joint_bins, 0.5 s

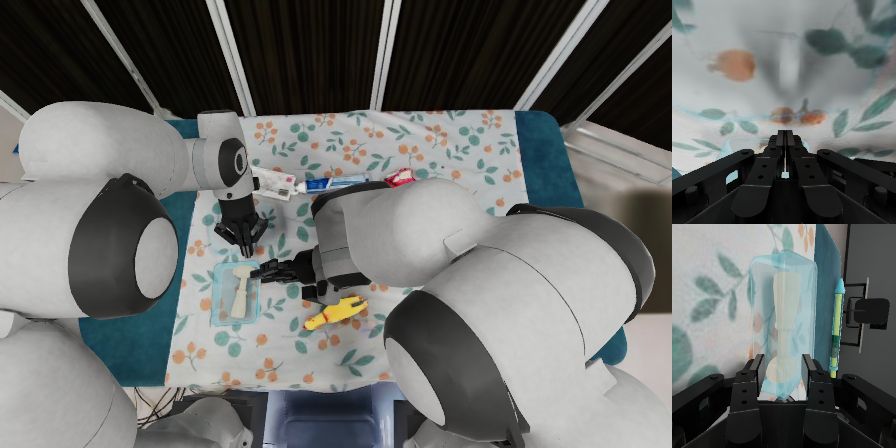R joints 25 27 10 -137 108 127 61, 331 171 45, -11 89 -45, -5 44 89, 34. L joints 0 28 -1 -122 -6 113 -50, 398 220 31, -61 -10 -79, 15 -99 0, 1. Camera 141 -4 869, 37 1 -93, 5 -100 1

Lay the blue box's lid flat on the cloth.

128 128 127 128 128 127 128 0 128 128 128 128 128 128 127 0
